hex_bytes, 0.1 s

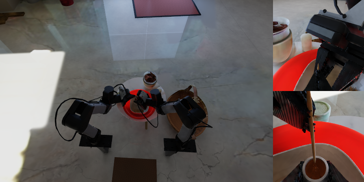R 9 919 481, -83 44 35, 39 1 92, 26. L -9 853 478, 93 21 30, 31 0 -95, 1. Camera 998, 1 85 52, 100 -1 0

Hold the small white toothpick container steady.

800800800800800800C3A7DD7FE8097FC7E77E4FFF
